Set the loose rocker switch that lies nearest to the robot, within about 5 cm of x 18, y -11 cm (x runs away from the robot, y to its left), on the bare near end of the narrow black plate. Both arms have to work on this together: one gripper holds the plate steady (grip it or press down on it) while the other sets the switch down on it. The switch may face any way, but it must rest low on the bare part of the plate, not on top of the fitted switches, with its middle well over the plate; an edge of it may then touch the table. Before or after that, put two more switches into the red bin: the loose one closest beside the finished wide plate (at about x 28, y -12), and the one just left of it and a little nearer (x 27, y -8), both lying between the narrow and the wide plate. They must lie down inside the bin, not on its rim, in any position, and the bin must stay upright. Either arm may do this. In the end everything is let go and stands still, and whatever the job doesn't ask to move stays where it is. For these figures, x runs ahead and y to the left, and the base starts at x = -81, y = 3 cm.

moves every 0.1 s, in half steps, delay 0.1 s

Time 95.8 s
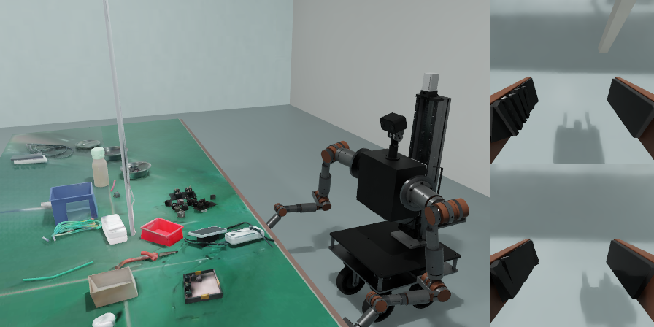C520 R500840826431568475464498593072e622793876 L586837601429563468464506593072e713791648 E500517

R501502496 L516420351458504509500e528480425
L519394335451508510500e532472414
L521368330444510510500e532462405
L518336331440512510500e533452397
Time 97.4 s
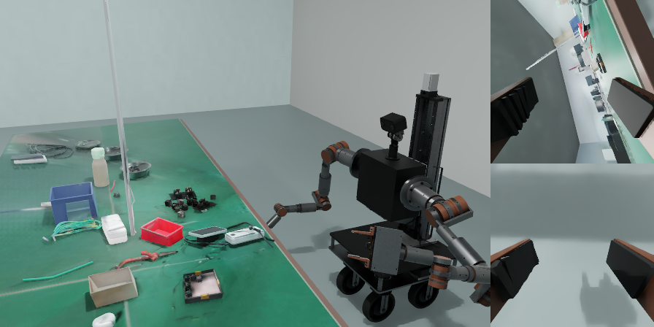C520 R500840825431568475464498593072e622793876 L583673576404493525480581445072e720714576 E500517

L504414715410552488500e444344488
L516446713413552486500e438350503
L526476704415552485500e433358516
L537490685419550487500e432366529
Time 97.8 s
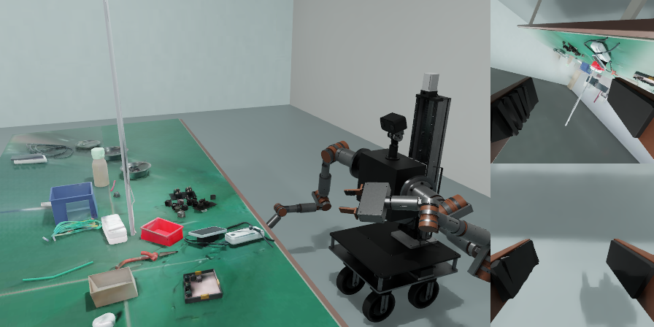C520 R500840825431568474464498593072e622793876 L587661620421530554458537417072e708684576 E500517

L544512669422550484500e428376540
L551524648427548484500e427388548
L554528627433546484500e429402553
L557532609438544484500e431412559
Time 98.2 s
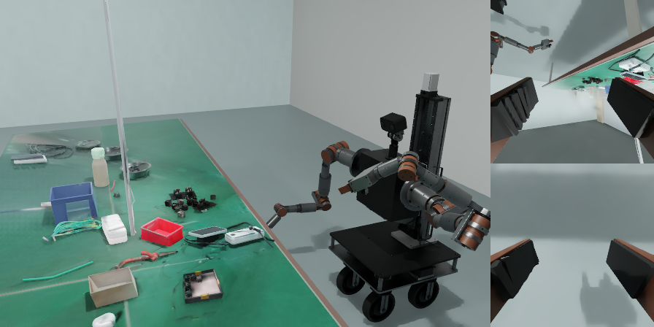C520 R500840825431568474464498593072e622793876 L597665650447568551431500427072e694660584 E500517

L556532591443540486500e437424561
L552530575449536488500e442436559
L547526560453532488500e446446558
L543522549460528488500e452454554
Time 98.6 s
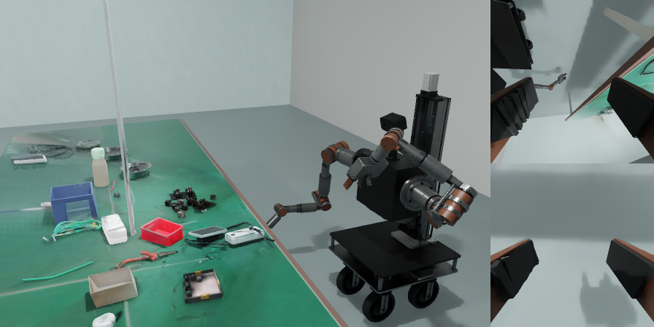C520 R500840825431568474464498593072e622793876 L608672665466589531414484452072e683646596 E500517

L536518540468524489500e462466547
L529514529475518492500e470474537
L520508521483512495500e479484526
L512506513491508496500e487490516
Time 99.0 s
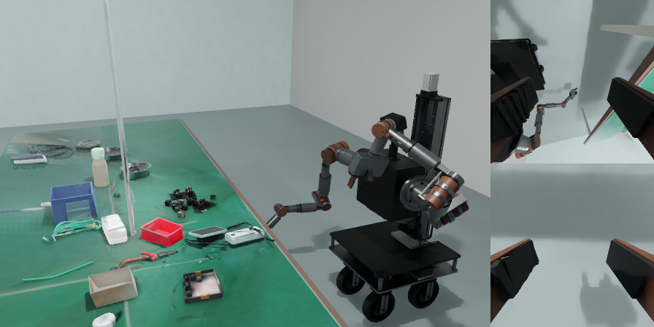C520 R500840825431568475464498593072e622793876 L614674671475595517407481467072e676640603 E500517

L505504509e495496507
L505502504
L503500503
L503500503
L503502503
L502502505
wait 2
R497496492e497500497
R492484471495498502500e488500493
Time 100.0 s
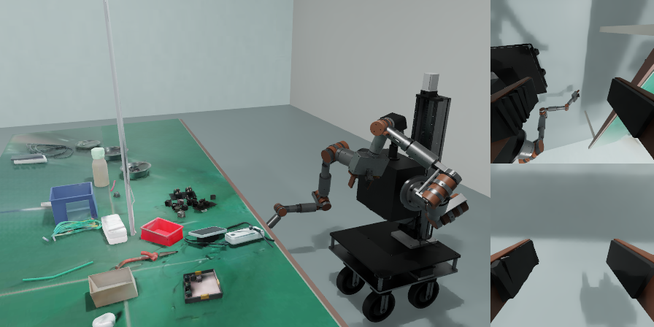C520 R500840825431568475464498593072e621792875 L614675671475595516407481469072e675639605 E500517

R485464440488494504500e477500487
R479444412483490504500e463498479
R474422386479486504500e450496474
R475400363474484505500e438492467
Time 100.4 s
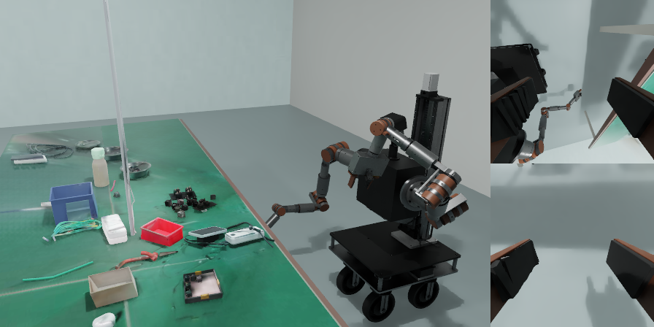C520 R497830808432562462458508590072e614792871 L614675671475596516407481469072e675639605 E500517

R477378347472480506500e429488461
R487356333469476507500e420482457
R499334325468474509500e413474454
R515316323468468509500e408466450
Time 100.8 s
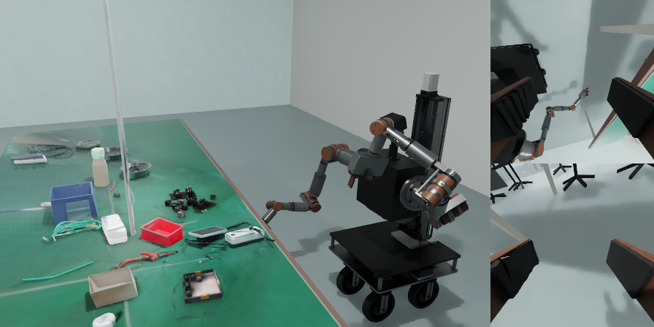C520 R495801773438549439443525578072e599788863 L614675671475596516407481469072e675639605 E500517

R533302326468464509500e402456448
R553290334470462510500e399444447
R576284347474458511500e396432448
R598286362478456511500e398420448
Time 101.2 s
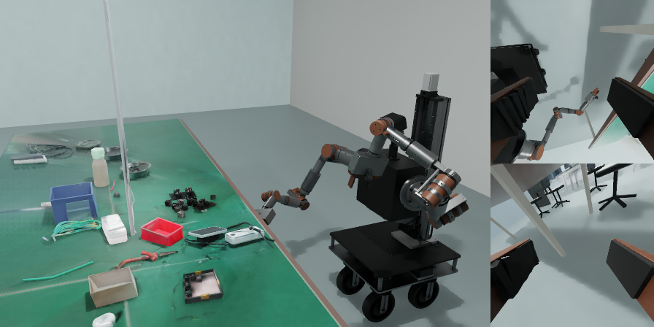C520 R506759738457529415422536552072e578777852 L614675671475596516407481469072e675639605 E500517

R616292383482456512500e399408451
R634302403488454514500e404396455
R648320426494454515500e409386459
R654340448499456514500e416376467
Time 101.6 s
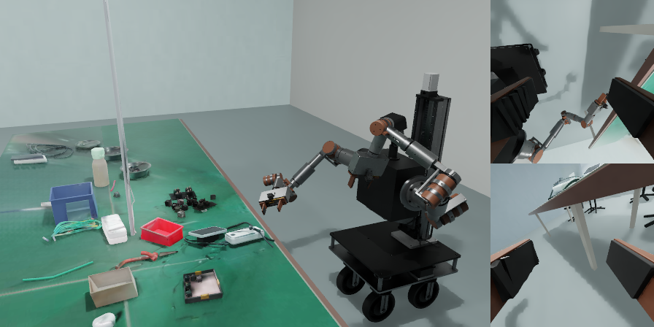C520 R534718716487518403407533519072e559756843 L614675671475596516407481469072e675639605 E500517

R656364470504456517500e424366474
R653388490510460519500e435360480
R644412506514464519500e444354488
R634434521518468520500e457350496
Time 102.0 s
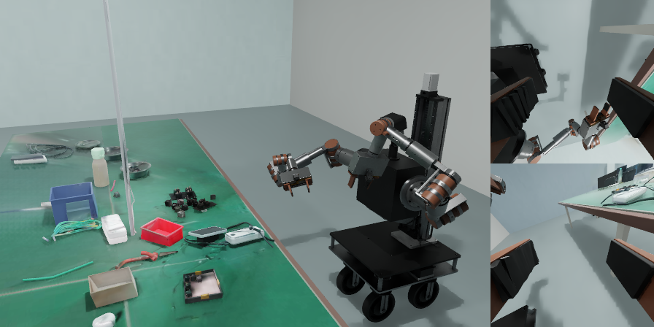C520 R568695712515525404403522491072e545728839 L614675671475596516407481469072e675639605 E500517

R615452535522474520500e468350504
R598468546524480520500e480350512
R582480552526486521500e490352520
R565490558527490519500e502356527
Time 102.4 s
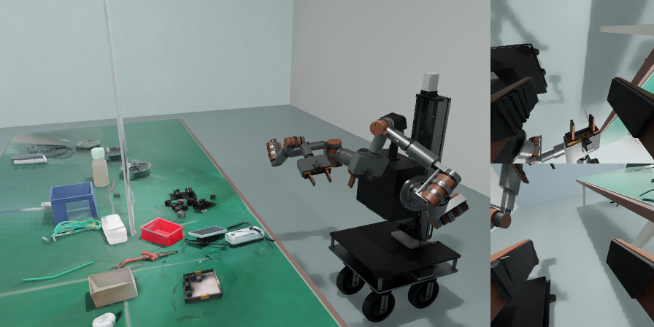C520 R590689721525545414403512478072e540698841 L614675671475596516407481469072e675639605 E500517

R548492562527494517500e511364532
R532498565527500517500e519372538
R522498565524504516500e527384541
R513496564523506513500e532394545
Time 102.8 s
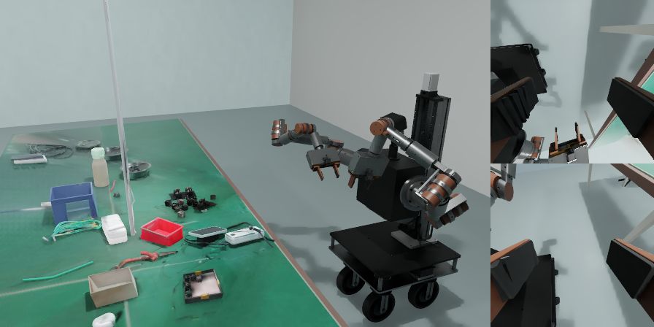C520 R598689735520564426402505479072e543672848 L614675671475596516407481469072e675639605 E500517

R505496562521508513500e536404545
R500494558517510511500e538414545
R497492555516510509500e537426543
R497492551514510508500e536438540
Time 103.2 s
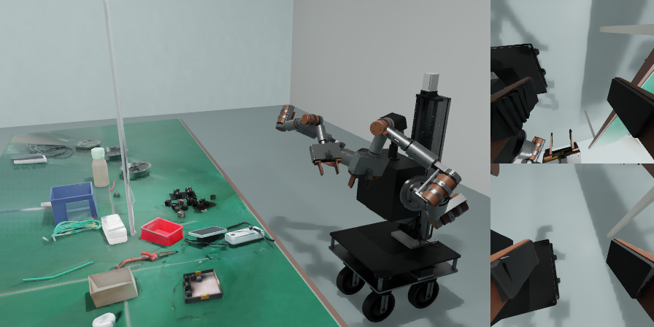C520 R599689748511575435401501485072e550654857 L614675671475596516407481469072e675639605 E500517

R496492543510512506500e533448535
R495492539509510506500e530458532
R496494531507508505500e524468525
R496494520506506502500e519478518
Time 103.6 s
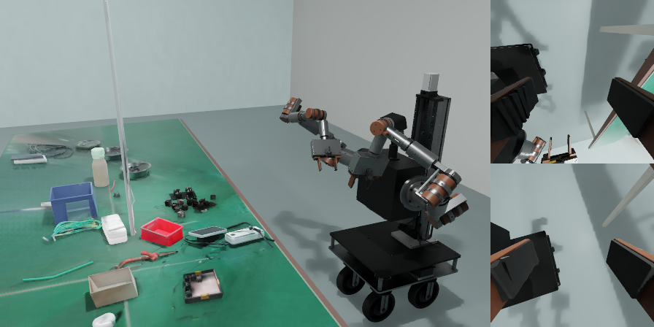C520 R598687756503580440400498492072e555645863 L614675671475596516407481469072e675639605 E500517

R498496510e511488511
R499498504e504496506
hold
hold
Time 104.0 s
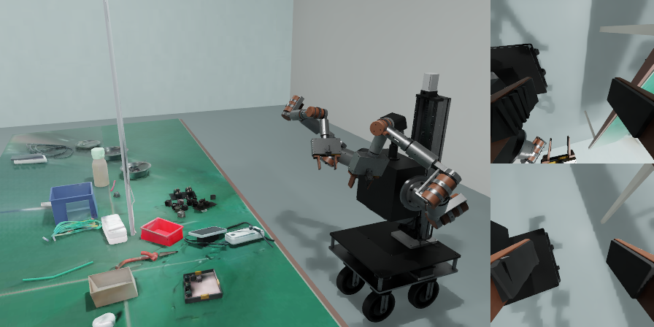C520 R598687757502581441400498494072e556643865 L614675671475596516407481469072e674639605 E500517

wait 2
B505499499
B510498498
B514496498
B517495499
B518494499
B519494499
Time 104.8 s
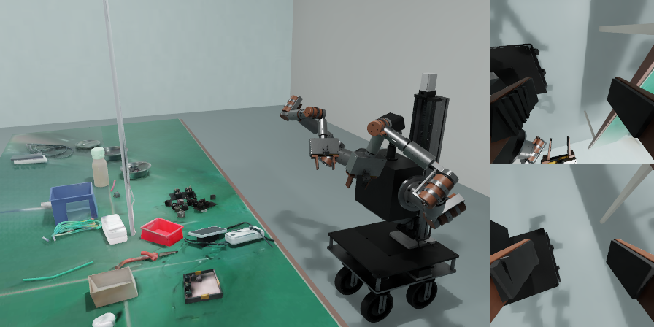C520 R594687757502581441400498494072e553643864 L610675671475596516407481469072e671639604 E500517

B519494499
B519494499
B519494499
B519495499
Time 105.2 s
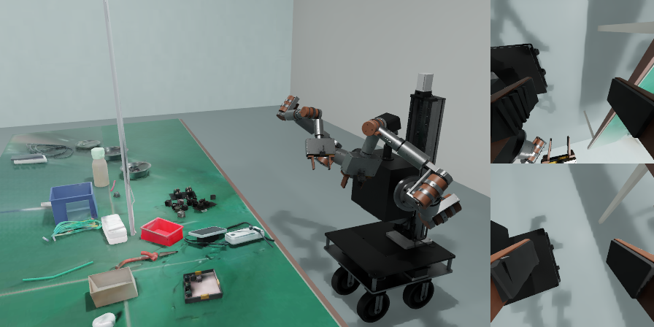C520 R589687757502581441400498494072e549643864 L605675671475596516407481469072e666639604 E500517

B519495498
B519495498
B518494498
B518494499
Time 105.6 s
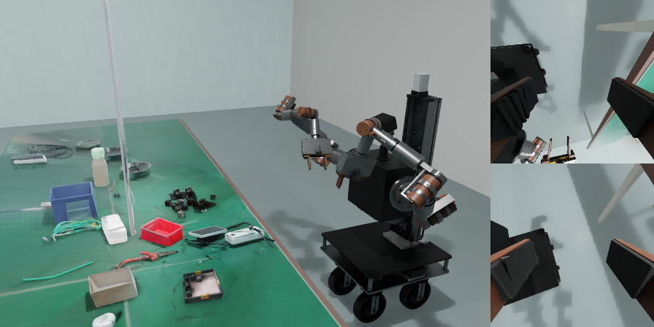C520 R584687756502581441400498494072e544643864 L600675670475596516407481470072e661639603 E500517

B518494499
B519494499
B519494499
B519494499
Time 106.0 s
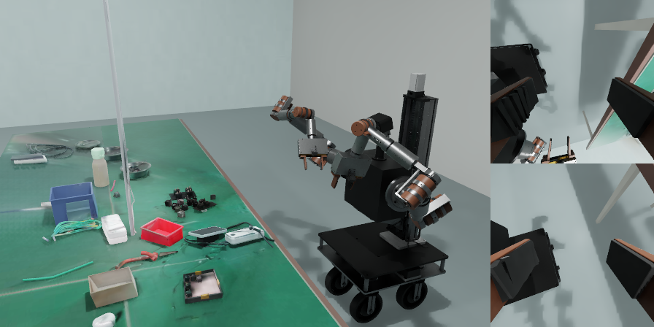C520 R580687756502581441400498494072e539643864 L595675670475596516407481470072e655639603 E500517

B519494498
B519494498
B519494499
B519494499
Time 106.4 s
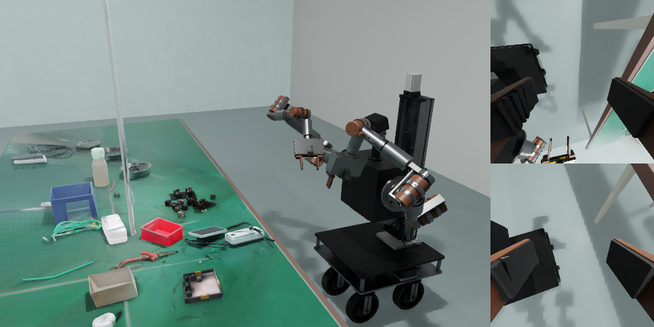C520 R575687756502581441400498495072e535643864 L590675670475596516407481470072e650639603 E500517

B519494499
B518494498
B518495498
B518495499
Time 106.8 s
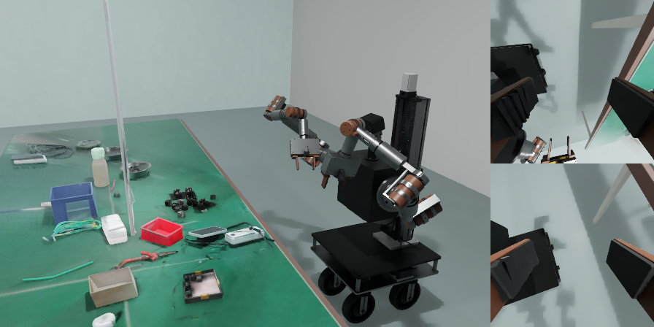C520 R570687756502581441400498495072e530643864 L585675670475596516406481470072e645639602 E500517

B519495499
B519494499
B519494499
B519494498
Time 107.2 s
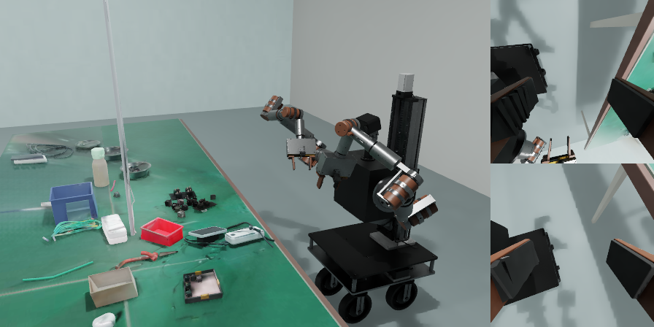C520 R565687756501581441400498495072e525643863 L580675669475596516406481470072e640639602 E500517

B519494498
B519494499
B519494499
B519494499
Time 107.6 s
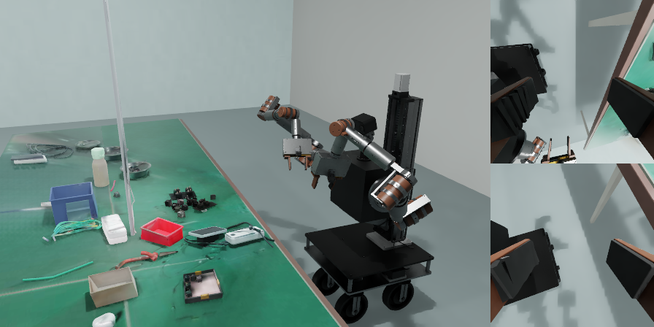C520 R560687755501581441400498495072e521643863 L575675669475596517406481471072e634639602 E500517

B519494499
B518494498
B518494498
B518494499
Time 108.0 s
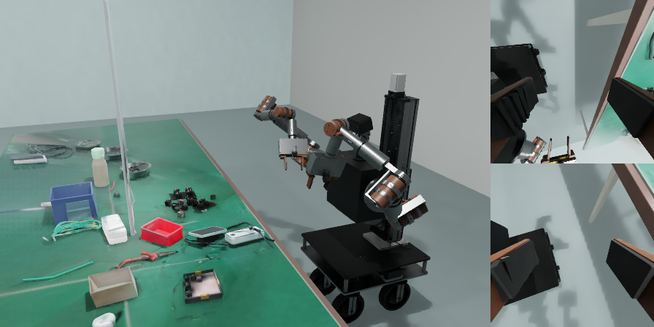C520 R555687755501581441400498495072e516643863 L569675669476596517406481471072e629639601 E500517

B519495499
B519495499
B519495499
B519494499
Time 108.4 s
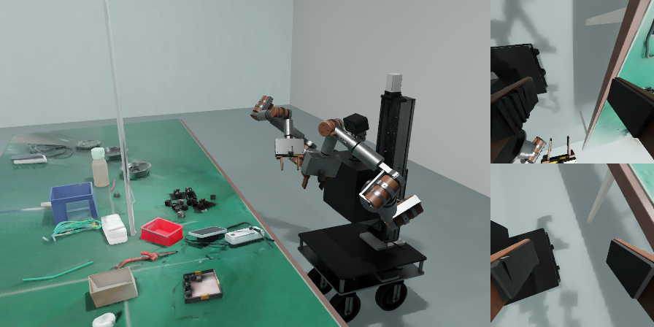C520 R550687755501581441400498496072e511643863 L564675668476596517406481471072e624639601 E500517

B519494498
B519494498
B519494498
B519494499
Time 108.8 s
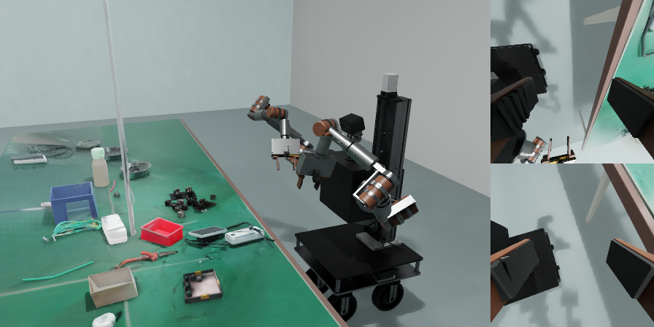C520 R545687755501581441400498496072e506643863 L559675668476596517406481471072e618639601 E500517

B518494499
B518494499
B518494499
B519494499
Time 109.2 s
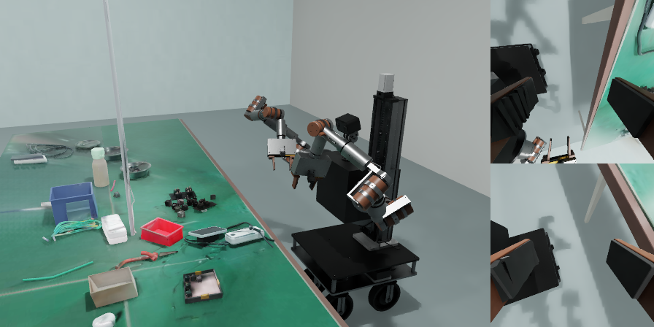C520 R540687755501581441400498496072e502643863 L554675668476596517406481471072e613639600 E500517

B519494498
B519494498
B519494499
B519495499
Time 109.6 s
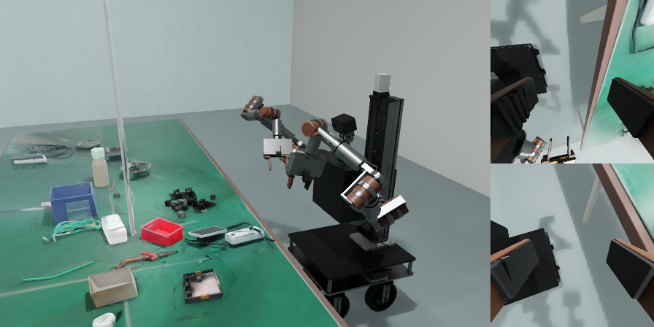C520 R535687755501581441400498496072e497643863 L549675668476596517406481472072e608639600 E500517

B519495499
B519495498
B519494499
B518494499
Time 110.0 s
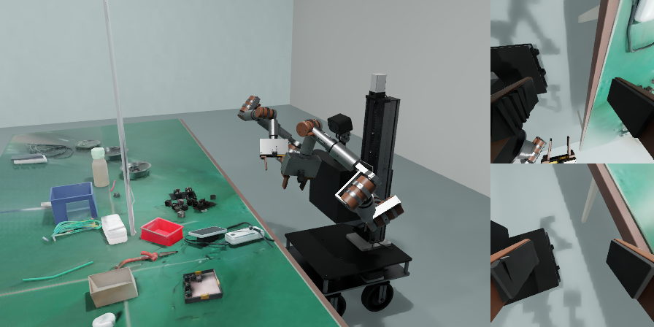C520 R530687754501581441400498497072e492643863 L544675668476596517406481472072e603639600 E500517

B518494498
B518494498
B519494498
B519494499
